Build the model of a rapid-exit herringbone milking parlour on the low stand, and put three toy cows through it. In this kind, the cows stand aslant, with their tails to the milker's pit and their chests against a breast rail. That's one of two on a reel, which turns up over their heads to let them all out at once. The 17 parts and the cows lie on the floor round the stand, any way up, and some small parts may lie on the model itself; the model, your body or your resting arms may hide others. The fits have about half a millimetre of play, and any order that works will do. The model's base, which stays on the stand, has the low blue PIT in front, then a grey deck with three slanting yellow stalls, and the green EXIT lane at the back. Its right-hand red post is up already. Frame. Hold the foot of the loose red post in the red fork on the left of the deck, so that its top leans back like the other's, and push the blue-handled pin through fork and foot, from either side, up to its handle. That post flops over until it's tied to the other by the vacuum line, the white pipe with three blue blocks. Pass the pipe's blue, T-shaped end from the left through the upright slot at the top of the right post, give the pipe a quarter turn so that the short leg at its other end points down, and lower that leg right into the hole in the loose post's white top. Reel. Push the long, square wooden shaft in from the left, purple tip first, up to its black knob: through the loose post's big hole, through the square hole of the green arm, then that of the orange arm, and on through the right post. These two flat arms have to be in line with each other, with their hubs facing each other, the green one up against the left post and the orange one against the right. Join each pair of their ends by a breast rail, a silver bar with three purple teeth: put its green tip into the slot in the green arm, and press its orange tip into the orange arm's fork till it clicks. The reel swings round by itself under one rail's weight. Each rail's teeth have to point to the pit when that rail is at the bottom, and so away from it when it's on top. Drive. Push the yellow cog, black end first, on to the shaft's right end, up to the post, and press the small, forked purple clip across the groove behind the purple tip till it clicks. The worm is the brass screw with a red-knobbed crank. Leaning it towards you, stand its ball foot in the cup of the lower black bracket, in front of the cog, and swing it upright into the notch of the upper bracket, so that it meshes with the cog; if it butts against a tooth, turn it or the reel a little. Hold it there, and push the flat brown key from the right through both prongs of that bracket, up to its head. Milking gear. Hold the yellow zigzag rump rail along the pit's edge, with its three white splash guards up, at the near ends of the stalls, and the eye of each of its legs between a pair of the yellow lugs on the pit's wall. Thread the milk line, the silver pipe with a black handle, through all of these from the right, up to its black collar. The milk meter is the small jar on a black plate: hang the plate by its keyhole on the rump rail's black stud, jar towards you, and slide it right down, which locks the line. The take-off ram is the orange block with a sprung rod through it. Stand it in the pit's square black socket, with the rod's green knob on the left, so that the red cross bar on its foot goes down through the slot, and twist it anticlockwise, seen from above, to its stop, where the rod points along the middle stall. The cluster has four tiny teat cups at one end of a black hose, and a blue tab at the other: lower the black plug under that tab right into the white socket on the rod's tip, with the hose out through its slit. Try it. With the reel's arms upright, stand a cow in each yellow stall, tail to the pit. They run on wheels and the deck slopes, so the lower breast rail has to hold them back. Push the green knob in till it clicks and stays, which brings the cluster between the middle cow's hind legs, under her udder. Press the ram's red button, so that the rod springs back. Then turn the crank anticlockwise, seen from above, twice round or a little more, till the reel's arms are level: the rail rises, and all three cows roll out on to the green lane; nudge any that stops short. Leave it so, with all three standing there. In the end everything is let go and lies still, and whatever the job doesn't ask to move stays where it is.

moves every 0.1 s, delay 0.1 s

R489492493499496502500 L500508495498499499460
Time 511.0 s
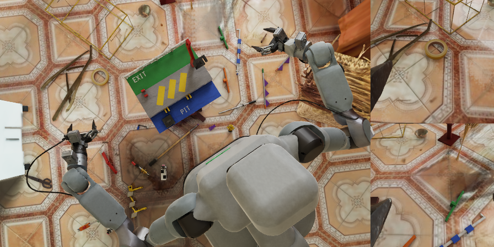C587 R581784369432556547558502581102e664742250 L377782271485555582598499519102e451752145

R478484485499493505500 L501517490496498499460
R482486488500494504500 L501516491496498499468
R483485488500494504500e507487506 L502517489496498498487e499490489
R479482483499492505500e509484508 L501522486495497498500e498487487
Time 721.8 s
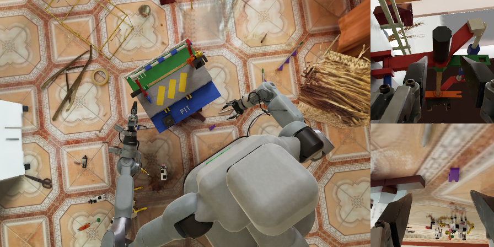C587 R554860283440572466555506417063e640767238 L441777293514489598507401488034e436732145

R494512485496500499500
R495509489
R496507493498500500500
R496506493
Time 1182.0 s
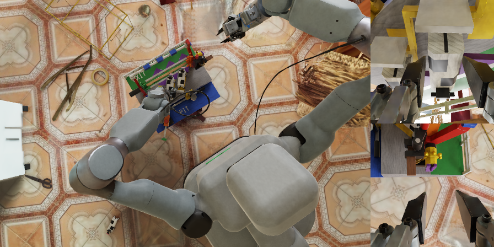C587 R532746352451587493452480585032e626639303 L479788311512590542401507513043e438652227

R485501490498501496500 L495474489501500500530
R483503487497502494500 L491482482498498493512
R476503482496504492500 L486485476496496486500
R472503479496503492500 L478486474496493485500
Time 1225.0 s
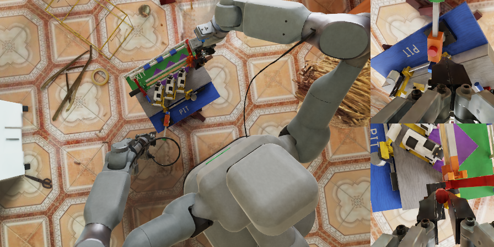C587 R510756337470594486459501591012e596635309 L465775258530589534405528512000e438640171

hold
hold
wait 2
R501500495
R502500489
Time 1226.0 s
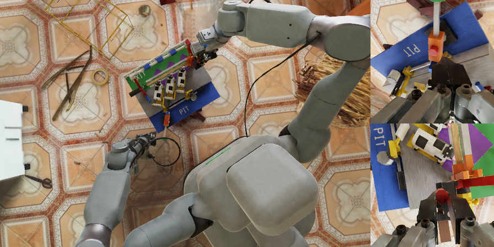C587 R512756333470594486459501591012e599634308 L466775258530589534405528512000e438640171

R515500496
R515500499
R515500503
R514500506
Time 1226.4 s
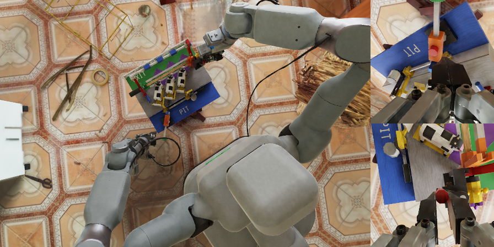C587 R518756331470594486459501591012e604633306 L466775258530589534405528512000e438640171

R512500509
R510500511e510506503
R507500514e507506504
R503500515
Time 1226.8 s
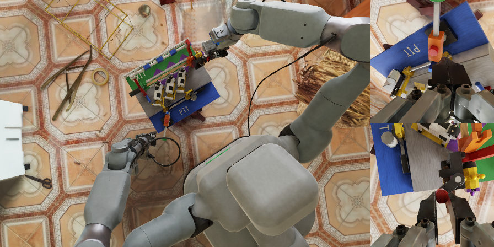C587 R522756335470594486459501591012e607634307 L466775258530589534405528512000e438640171

R499500515
R497500517
R493500515
R490500513
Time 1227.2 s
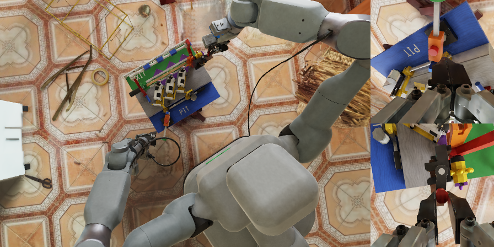C587 R522756340470594485459501591012e606636309 L466775258530589534405528512000e438640171

R487500510
R486500507
R485500503
R485500500
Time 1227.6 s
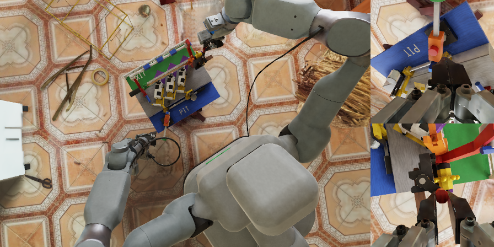C587 R517756344470594486459501591012e601637311 L466775258530589534405528512000e438640171

R486500497
R487500494
R489500491
R490500489
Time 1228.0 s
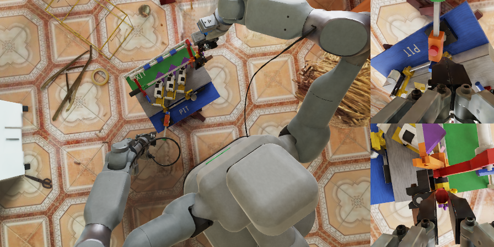C587 R512756342470594486459501591012e597637311 L466775258530589534405528512000e438640171

R493500487e503500500
R496500485e506500499
R500500485
R503500484
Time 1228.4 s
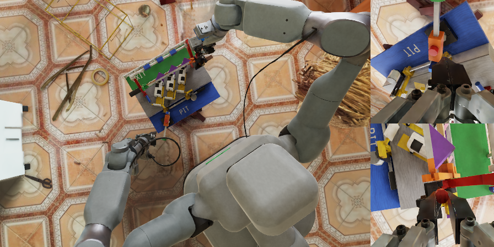C587 R510756337470594486459501591012e598637311 L466775258530589534405528512000e438640171

R506500486
R509500487
R512500490
R514500492
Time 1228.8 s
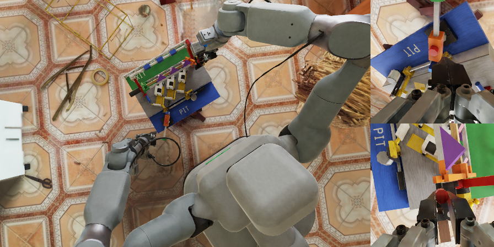C587 R512756332470594486459501591012e601636309 L466775258530589534405528512000e438640171

R515500496
R515500499
R515500503
R514500506
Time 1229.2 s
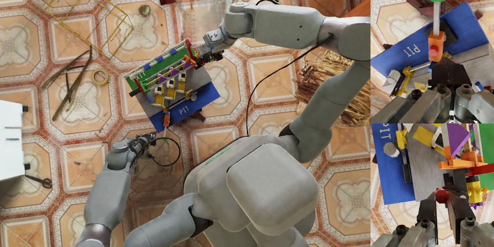C587 R518756331470594486459501591012e607635308 L466775258530589534405528512000e438640171

R512500509
R510500511e510506502
R507500514e507506504
R503500515
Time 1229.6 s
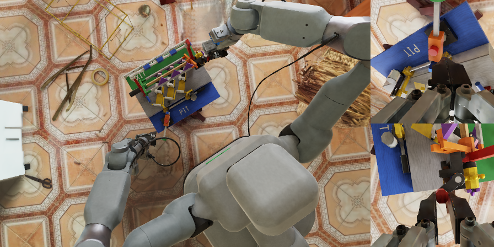C587 R522756335470594486459501591012e610636308 L466775258530589534405528512000e438640171

R500500515
R497500516
R493500515
R490500514
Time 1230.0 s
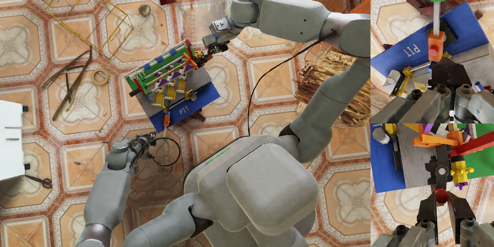C587 R522756340470594485459501591012e608638310 L466775258530589534405528512000e438640171

R488500510
R486500507
R485500503
R485500501
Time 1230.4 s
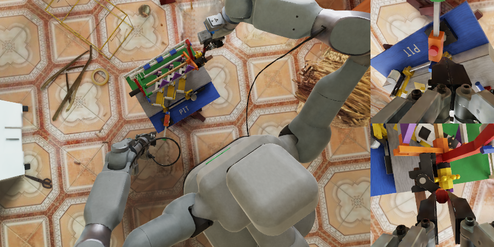C587 R517756344470594486459501591012e603639312 L466775258530589534405528512000e438640171

R486500497
R486500494
R488500491
R490500489
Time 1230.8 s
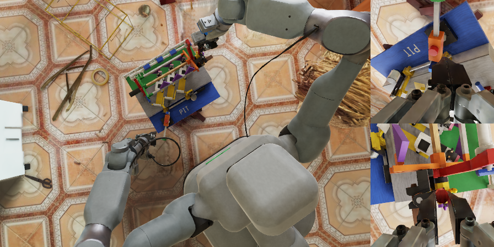C587 R512756342470594486459501591012e599639312 L466775258530589534405528512000e438640171

R494500488
R496500486e505500499
R499500486e508500499
R501500487
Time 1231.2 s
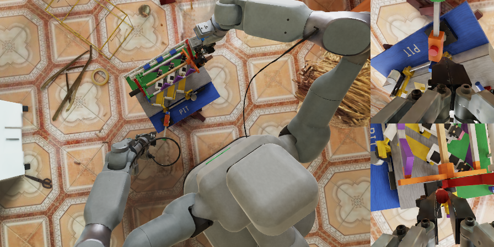C587 R510756337470594486460501591012e599638312 L466775258530589534405528512000e438640171

R502500490
R501500494
R502500494
R504500493
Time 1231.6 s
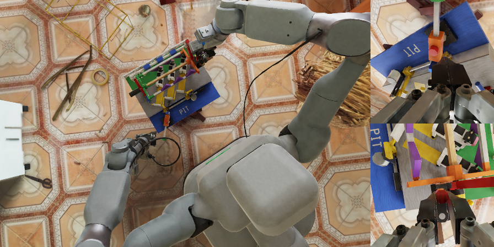C587 R510756334470594486459501591012e601638311 L466775258530589534405528512000e438640171

R505500493
R505500493
R504500495
R502500497
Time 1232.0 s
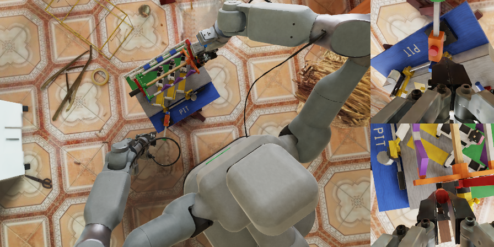C587 R512756332470594486459501591012e603638311 L466775258530589534405528512000e438640171

hold
hold
hold
hold
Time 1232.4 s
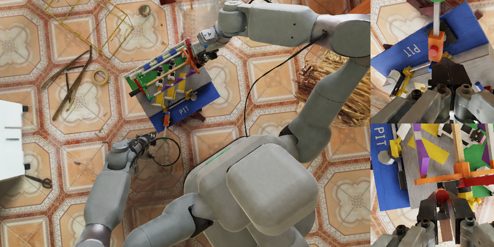C587 R512756332470594486459501591012e604637310 L466775258530589534405528512000e438640171

R506500496
R511500494
R514500496
R515500499
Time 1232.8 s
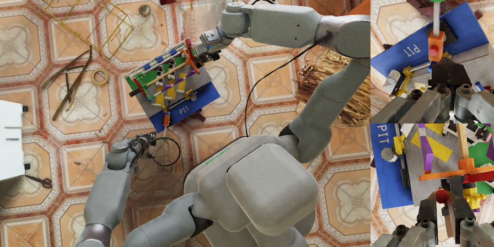C587 R515756331470594486459501591012e606637310 L466775258530589534405528512000e438640171

R515500503
R514501506
R512501509
R511501512
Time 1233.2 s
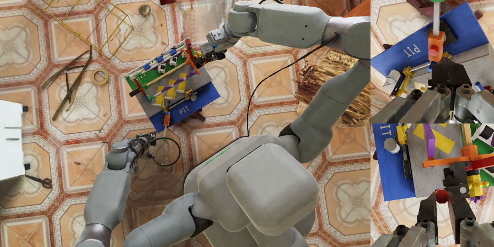C587 R520756332470594486459501591012e611638309 L466775258530589534405528512000e438640171

R508500515
R505500517
R503501512
R500501512
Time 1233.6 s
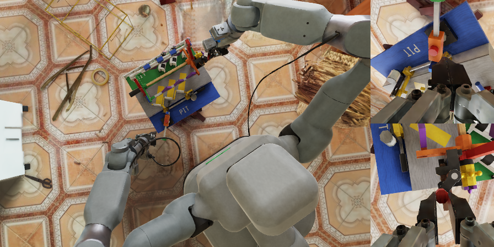C587 R523755336470594485459501591012e611638309 L466775258530589534405528512000e438640171

R498500512
R498500513
R498500509
R496500507
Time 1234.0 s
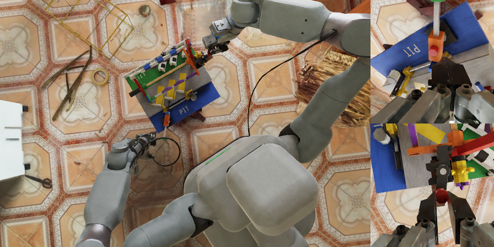C587 R522756340470594485459502591012e610639310 L466775258530589534405528512000e438640171

R495500507
R494500507
R493500507
R495500505
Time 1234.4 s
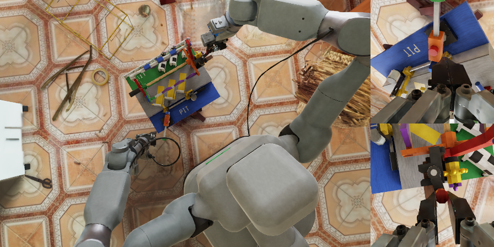C587 R521756342470594486459501591012e608639311 L466775258530589534405528512000e438640171

R498500502
hold
hold
R499500501501500500514 L500500500500500500540
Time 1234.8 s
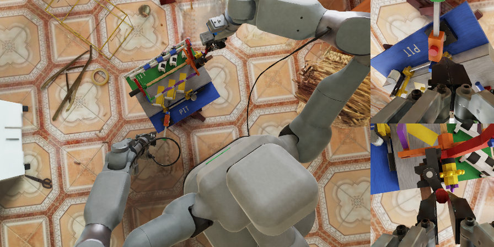C587 R520756343470594486459501591012e607640311 L466775258530589534405528512000e438640171

R499500501501500500514 L500500500500500500540
R500500500500500500512 L500500500500500500540
L500500500500500500533
L500500500500500500521
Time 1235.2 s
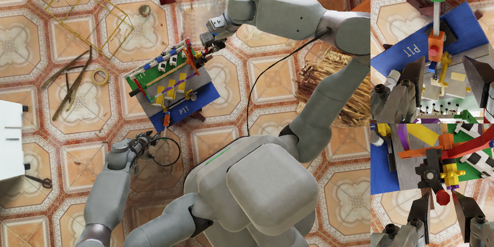C587 R520756342470594486459501591025e607640311 L466775258530589534405528512045e438640171

L500500500500500500511
hold
hold
hold
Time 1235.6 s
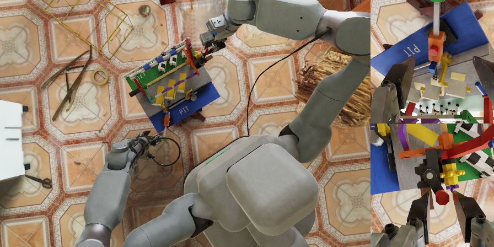C587 R520756342470594486459501591025e608639311 L466775258530589534405528512060e438640171

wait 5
R504487502
R508474504
R510467507
R511468507
R506482505
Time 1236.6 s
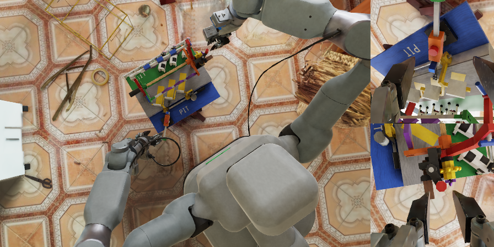C587 R523746344470594485459501591025e611637308 L466775258530589534405528512060e438640171

R502495503
R502501499
R502501499
R502501499
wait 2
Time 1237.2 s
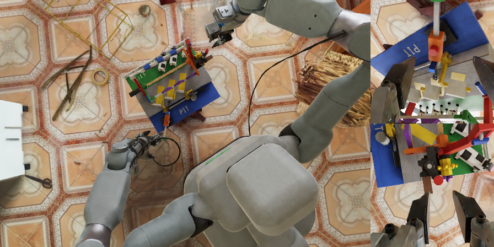C587 R524743345470594486459501591025e612636306 L466775258530589534405528512060e438640171

hold
hold
hold
hold
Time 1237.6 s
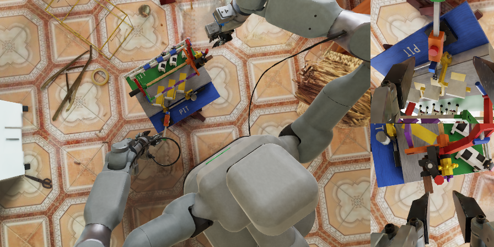C587 R524743344470594486459501591025e612636306 L466775258530589534405528512060e438640171

hold
hold
hold
hold
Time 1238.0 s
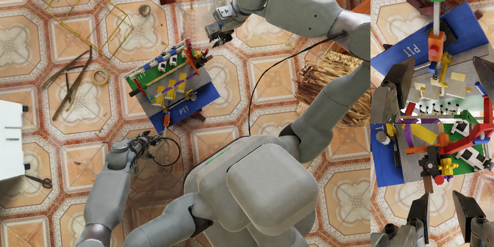C587 R524743344470594486459501591025e612636306 L466775258530589534405528512060e438640171

hold
hold
hold
hold
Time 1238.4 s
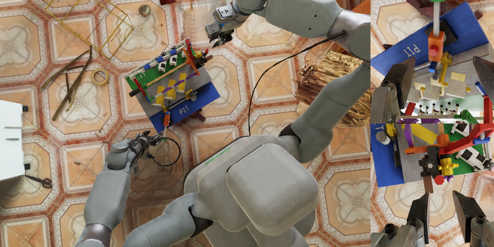C587 R524743344470594486459501591025e612636306 L466775258530589534405528512060e438640171

done
